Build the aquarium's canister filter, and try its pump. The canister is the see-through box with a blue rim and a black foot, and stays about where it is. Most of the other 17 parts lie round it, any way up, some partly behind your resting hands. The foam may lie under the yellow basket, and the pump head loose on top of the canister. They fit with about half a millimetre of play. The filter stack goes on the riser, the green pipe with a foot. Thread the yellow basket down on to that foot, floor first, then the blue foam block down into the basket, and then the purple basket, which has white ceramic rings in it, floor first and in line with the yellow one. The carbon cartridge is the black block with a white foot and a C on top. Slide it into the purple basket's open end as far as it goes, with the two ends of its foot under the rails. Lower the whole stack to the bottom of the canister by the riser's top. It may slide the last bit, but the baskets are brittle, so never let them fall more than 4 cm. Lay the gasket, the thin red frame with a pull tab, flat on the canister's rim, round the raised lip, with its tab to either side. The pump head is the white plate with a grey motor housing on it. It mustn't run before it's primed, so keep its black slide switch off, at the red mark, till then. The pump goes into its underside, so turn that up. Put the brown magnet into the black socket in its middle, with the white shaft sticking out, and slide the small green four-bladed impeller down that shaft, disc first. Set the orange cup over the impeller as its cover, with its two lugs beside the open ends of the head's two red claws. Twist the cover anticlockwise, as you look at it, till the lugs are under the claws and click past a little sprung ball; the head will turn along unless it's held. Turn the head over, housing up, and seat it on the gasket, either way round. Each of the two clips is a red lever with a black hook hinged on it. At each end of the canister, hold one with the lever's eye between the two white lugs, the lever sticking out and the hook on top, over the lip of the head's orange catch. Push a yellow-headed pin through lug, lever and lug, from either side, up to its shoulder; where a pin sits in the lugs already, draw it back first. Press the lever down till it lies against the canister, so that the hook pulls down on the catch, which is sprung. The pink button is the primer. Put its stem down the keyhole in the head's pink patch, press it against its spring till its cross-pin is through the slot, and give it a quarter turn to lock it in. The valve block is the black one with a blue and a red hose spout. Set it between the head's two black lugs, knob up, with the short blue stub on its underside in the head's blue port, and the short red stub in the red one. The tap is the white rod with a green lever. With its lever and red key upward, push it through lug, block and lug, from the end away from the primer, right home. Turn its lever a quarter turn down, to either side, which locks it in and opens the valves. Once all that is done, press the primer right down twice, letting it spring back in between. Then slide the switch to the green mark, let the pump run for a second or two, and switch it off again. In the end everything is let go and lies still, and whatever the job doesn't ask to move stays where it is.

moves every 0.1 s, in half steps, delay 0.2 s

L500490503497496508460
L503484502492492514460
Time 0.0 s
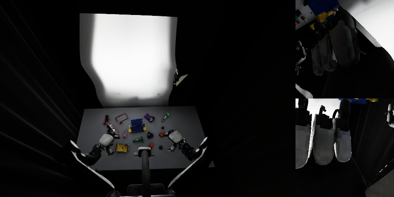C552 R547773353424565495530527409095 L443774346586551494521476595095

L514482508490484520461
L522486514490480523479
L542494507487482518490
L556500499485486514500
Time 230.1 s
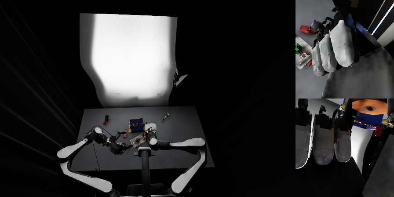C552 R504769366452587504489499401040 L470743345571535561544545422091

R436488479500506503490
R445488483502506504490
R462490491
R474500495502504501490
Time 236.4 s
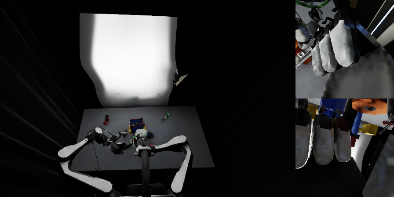C552 R487780360453587511479501402039 L470747346568542560544541420060

L504562505469492511500
L504562505468492513500
L504562505468492513500
L504560505466492512500
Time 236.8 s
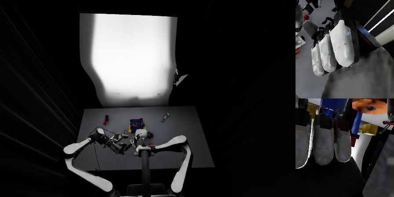C552 R487780360452587511479501402039 L470758347560560553547528416048

L504562505466492512500
L505562504469492511500
L505560504472494511500
L505538504481496505500
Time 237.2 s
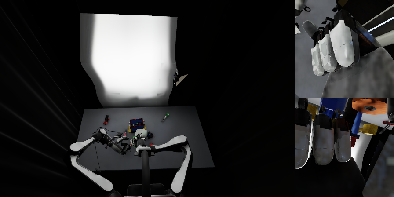C552 R487780360452587511479501402039 L470770349550576541551512415048

L506532502485498504500
L504534501486496505500
L503536502488496506500
L504528501489498504500
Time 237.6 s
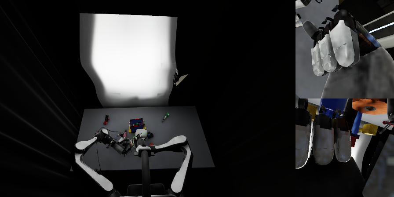C552 R487780360452587511479501402039 L470778350545583532553503415048

L506522502493500502500
L506518502
L506520502
L506524502
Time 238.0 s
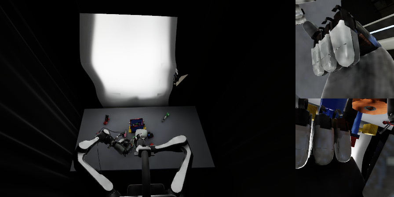C552 R487780360452587511479501402039 L471782350544586527554499416048

L508528503
L509532502
L507530500501498506460
L506528499501498506460
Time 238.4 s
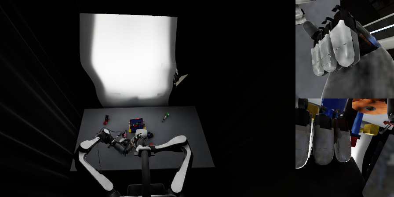C552 R487780361453587511478501402039 L471782351546585527553498415048

R495502496 L506522495499500504465
R495502496 L502512497500500503484
R495502496 L500510497500500503493
R497502498 L501508496
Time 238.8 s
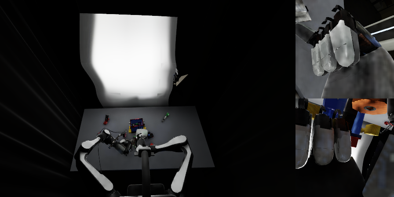C552 R488780361453588512478502402039 L472785351544585528554499416004

L501508496
R497500498 L501506496
L501506496
L502506497
L501504498
L500504497
L501504498
L501504498
L501504498
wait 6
L500496497
L496488495
L498488493505498494540
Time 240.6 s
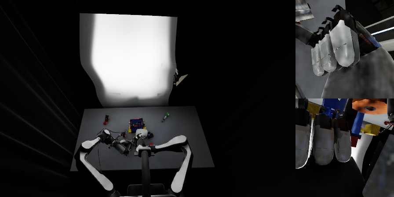C552 R488780361453588512478502402039 L471785352543585528555500416000

L496488492510496483540
L498488493511494478539
L500488500513490477526
L500480503514490475517
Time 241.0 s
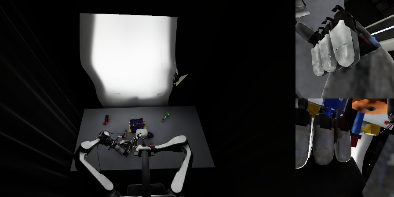C552 R488780361453587512478502402039 L471786349548581533556502417027

L494478508514488475510
L493480512509490484507
L495482514503494492505
L494478515504496495500
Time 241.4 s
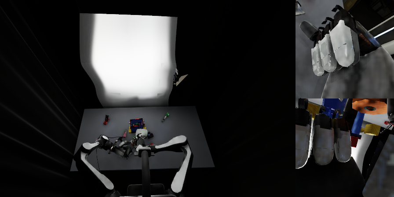C552 R488780361453587512478502402039 L472787347555572541559500419039

L492478517504496495500
L492478517504496495500
L494476515502498494500
L493482512
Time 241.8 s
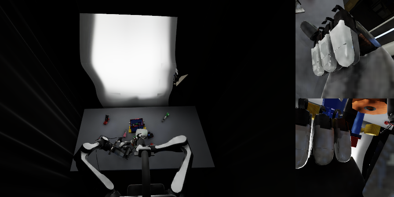C552 R488780361453587512478502402039 L472787347555572542560501420040

L496490509
L496496505
L498498503
L499498502
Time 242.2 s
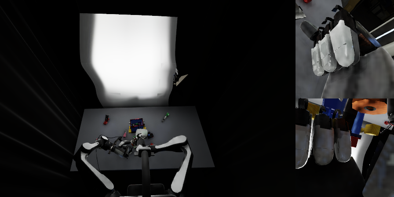C552 R488780361453587512478502402039 L472784348557571542560499420040

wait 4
L498494499507498498500
L495490496511496496500
L488482496519490495500
L485480494523488493500
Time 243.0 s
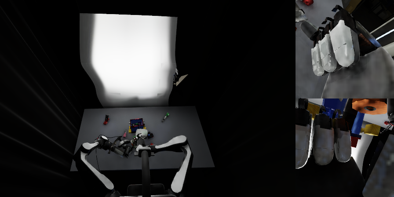C552 R488780361453587512478501402039 L471782350558567547561502421040

L482476494526488492500
L480476497526488492500
L481476495525486494500
L481476495525486494500
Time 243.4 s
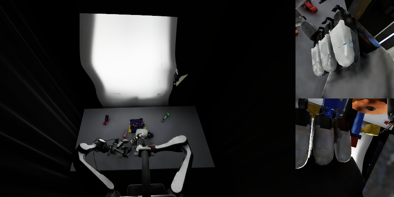C552 R488780361453587512478501402039 L469778349558555561566511426040

L479476494525486494500
L480478497526488492500
L487488498515492496500
L496500499
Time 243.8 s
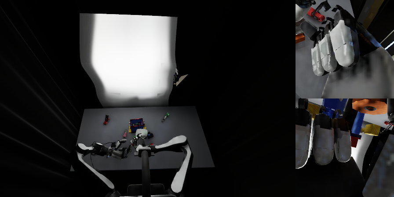C552 R488780361453587512478501402039 L465772348555535576574522436040

hold
hold
hold
hold
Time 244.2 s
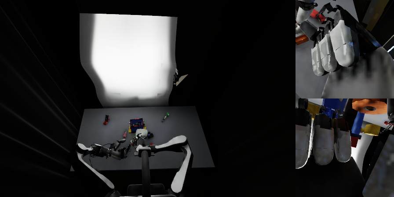C552 R488780361453588512478501402039 L464772348553534577575523438040

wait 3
L504506501490502503500
L508510503484504505500
L513516502478508506500
L516520502471510508500
L518522499468510509500
L521522496470510507500
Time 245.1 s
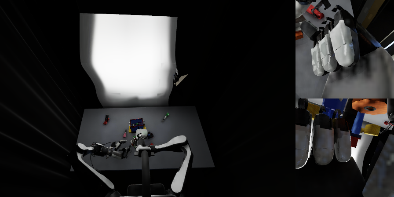C552 R488780361453588512478501402039 L466775348554547570573517433040

L521522496472510507500
L518520496476510505500
L514516498482508504500
L513514500489506502500
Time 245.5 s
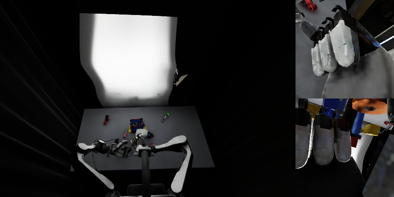C552 R488780361453588512478501402039 L469780347554564555568505427040

L513512502494504501500
L514512505494502501500
L512512504
L510510503497502500500
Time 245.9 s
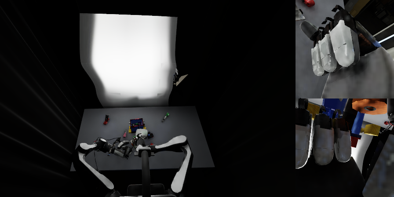C552 R488780361453588512478501402039 L471782348554569548566501425040

L507506500
L504502501
hold
hold
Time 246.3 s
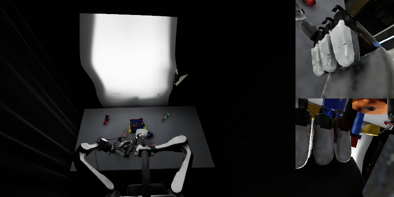C552 R488780361453588512478501402039 L472784348554570547566500425040

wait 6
L505504504
L507508508
L508508506
L506508505
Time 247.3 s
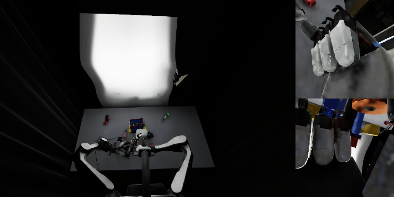C552 R488780361453588512478501402039 L473785349554570546565500424040

L510512507
L514514508
L514514508
L515514506499496502472
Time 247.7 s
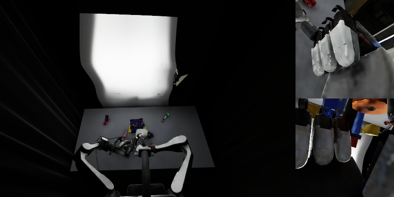C552 R488780361453588512478501402039 L473785349556569545564499423040

L514514505499496502472
L512510504499498502479
L508502503500498500495
L508502503500498500495
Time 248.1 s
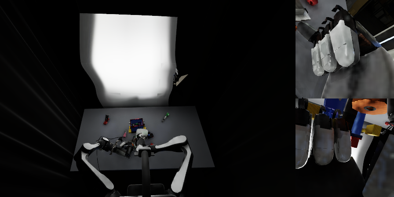C552 R488780361454588512478502403039 L474786350554571545565499424023

L505502504500498500495
L504502505502498501505
L504502505
L504502505
L502502504
L502502504
L502502504
L502502504
L502502504
L502502504
L502502504
L502502504
L502502504
L502502504
R500500500500486500490 L500500503500500500500
R502500501500474500490 L500500503500502500500
R502500501500466500490 L500500503500504500500
R502500501500466500490
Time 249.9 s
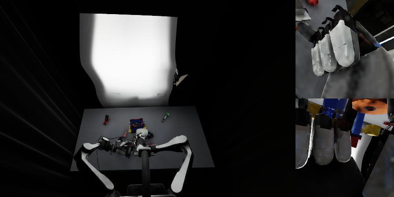C552 R488780362454588510482502402039 L474787350554571545564499424023

R503500500502466501490 L503500500498506499500
R501500498502466501490 L503500500
R502502501500466500490 L503500500500506500500
R503502502500466500490 L500500500
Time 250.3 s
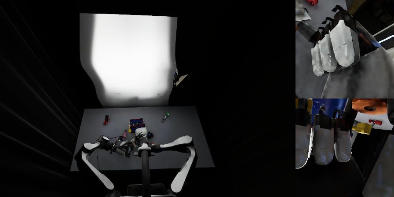C552 R488780362453588500504502400039 L474787350555571544563500422023

R503502502499466502490 L500500500498506499500
R502502501499466502490
R502502501500466500490 L501500498500506500500
R502502501500466500490 L500500500
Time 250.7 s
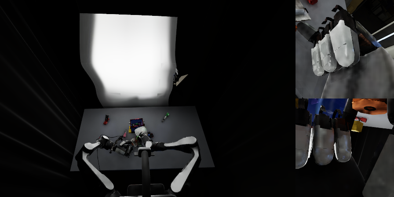C552 R488780362454588490526502403039 L473787351556571543561500421023

R500500503500466500490 L500500500500506500500
R500498503500466500490 L500500500500506500500
R499498504500466500490 L500500500500506500500
R499498504500468500490 L499500502500506500500
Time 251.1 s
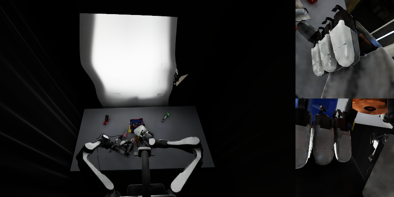C552 R488780362458588478550502413039 L473787351557571541559500419023

R499498504501480498490
R499498502502492497490
R497498500504496498490
R497498500
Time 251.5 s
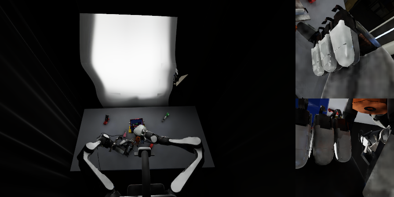C552 R488780363460587471560501420039 L473787352558571540557500418023

hold
R497498500
hold
hold
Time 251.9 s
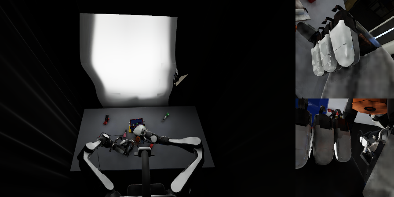C552 R488780363461587471560501420039 L473787352558571540557500418023

hold
hold
hold
hold
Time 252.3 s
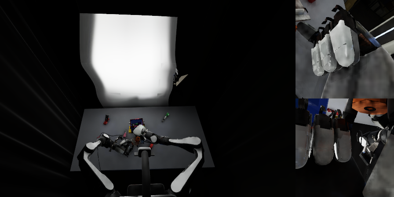C552 R488780363461588472561501421039 L473787352558571540557500418023

L497498498500500500514
L496494495500500500512
L486482489501500498536
L477470487502498497534
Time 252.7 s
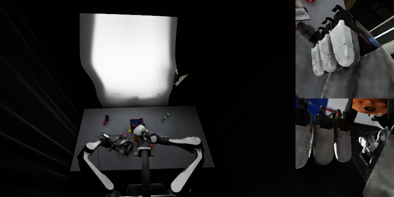C552 R488780363462588472562502422039 L473787351558571540557500418024

L469460491513494492526
R502498504 L465452503526488489515
R508498509 L463450512531484489510
R509498514 L462454507530484490507
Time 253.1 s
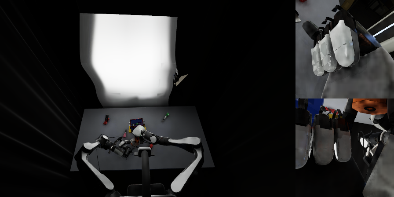C552 R486780361461587470562501422039 L472783348561566544557502418050

R511498518 L461462498529486492505
R510498517 L462462497529488492500
R508498513 L463462499532486491500
R507498510 L464462501532486491500
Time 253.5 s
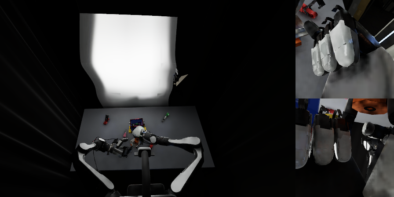C552 R486780360461587469563501422039 L469775349561548563565514425054

R506498509 L472476501515492496500
R502498507 L479488501
R502500507 L484492501
R504500505 L487494500
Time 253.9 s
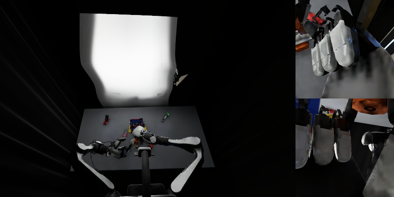C552 R486780360461587469563500422039 L466770349559534573570522432054

R502500504 L487494500
L486494499
L487494500
L493496500
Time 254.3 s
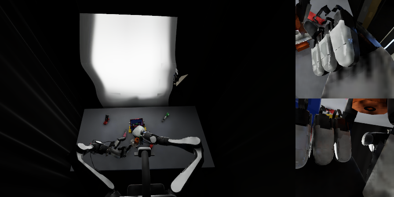C552 R486780360461587469563500422039 L465770349559534573570522433054

hold
hold
hold
hold
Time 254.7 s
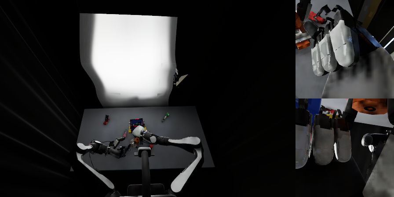C552 R486780360461587470563501422039 L464769349559535573570523433054

hold
R500482500 L500472503504500498500
R501462498 L502442504506500495500
R503450500493508502490 L505434496509502502500
R499442502487516508490 L508442489511502508500
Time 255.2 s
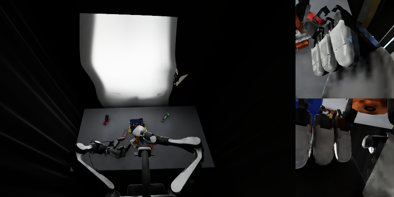C552 R488779362464589471562500422039 L464765349559533573571523433054

R500448500481522508490 L514470478514506518500
R506454502480526507490 L519490475516506525500
R509458502478528506490 L521508473520506530500
R509460502478530506490 L522512471523506533500
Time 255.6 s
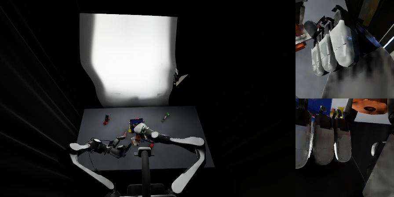C552 R490772362460586468553493416039 L467758346559532574567532433054

R510460503475532506490 L518514473526506532500
R514462505476530505490 L517510478528506529500
R512462507476530505490 L515506484531506529500
R511462506478532506490 L514502488532504527500
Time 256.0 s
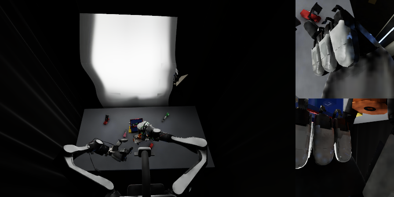C552 R494767363452580464535480409039 L471760341556532577555554437054

R512462507478532506490 L513494490535504524500
R514462505476530505490 L513488492536502522500
R512462507476530505490 L512482497537502518500
R512460507476532505490 L513478500538500516500
